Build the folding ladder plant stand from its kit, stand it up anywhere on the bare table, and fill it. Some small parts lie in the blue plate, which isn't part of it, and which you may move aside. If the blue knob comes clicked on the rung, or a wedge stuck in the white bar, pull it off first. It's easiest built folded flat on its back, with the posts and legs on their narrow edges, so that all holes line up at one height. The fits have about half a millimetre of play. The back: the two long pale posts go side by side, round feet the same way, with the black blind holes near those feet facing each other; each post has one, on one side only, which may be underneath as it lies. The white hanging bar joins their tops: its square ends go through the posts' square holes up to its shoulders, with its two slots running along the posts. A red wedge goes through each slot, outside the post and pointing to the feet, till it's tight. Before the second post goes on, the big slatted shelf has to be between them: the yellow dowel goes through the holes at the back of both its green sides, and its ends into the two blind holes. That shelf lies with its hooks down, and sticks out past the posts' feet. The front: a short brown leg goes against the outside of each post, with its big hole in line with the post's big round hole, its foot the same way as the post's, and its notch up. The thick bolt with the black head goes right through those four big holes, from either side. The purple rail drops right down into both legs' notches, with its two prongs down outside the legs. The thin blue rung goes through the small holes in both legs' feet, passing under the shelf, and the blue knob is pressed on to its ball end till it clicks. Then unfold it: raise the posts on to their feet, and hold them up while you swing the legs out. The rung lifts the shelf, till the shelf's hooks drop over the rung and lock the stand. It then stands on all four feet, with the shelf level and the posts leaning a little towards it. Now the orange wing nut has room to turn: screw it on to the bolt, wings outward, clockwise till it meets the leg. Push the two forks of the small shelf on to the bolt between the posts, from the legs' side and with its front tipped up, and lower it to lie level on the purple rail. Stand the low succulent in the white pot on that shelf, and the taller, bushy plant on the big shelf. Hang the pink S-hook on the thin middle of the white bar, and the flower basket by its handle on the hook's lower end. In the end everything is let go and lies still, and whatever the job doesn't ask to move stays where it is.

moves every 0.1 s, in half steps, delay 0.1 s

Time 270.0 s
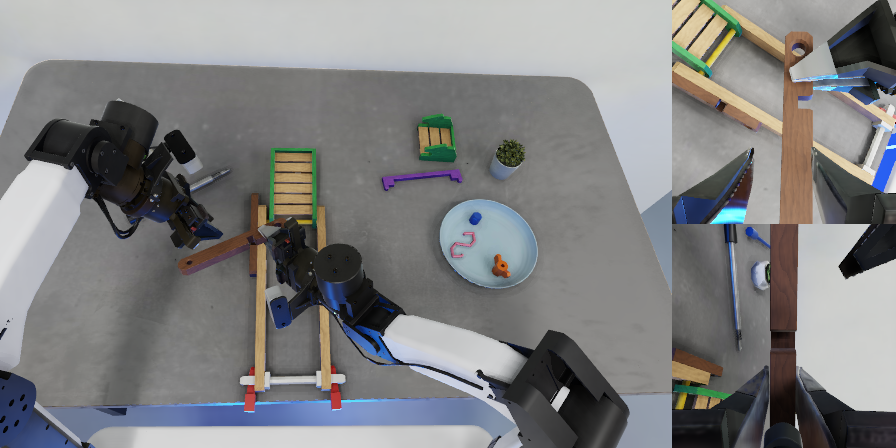C561 R489668339433528569488404526014 L470657334555583506550473418035

R561516468474536515490
R563514469473536517490
R563516469473536517490
R560518472474536515490
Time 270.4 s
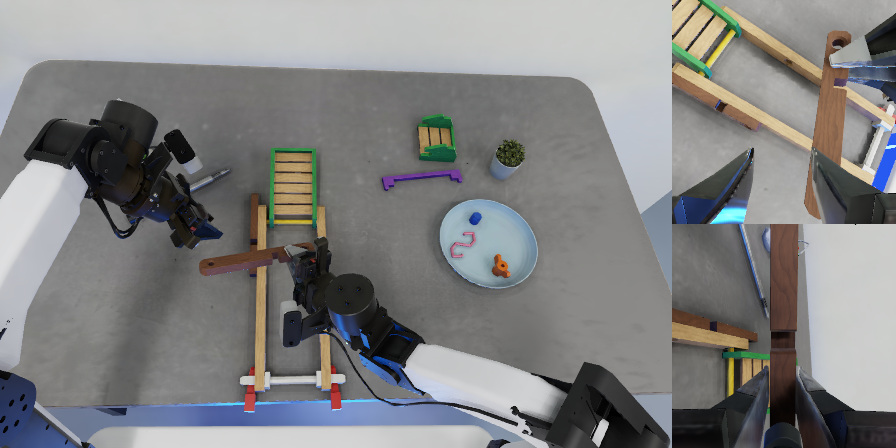C561 R499671331445534576503409542014 L470657334555583506550473417035

R557518472474536515490
R555516475474536515490
R553518477474536515490
R549520481474538515490
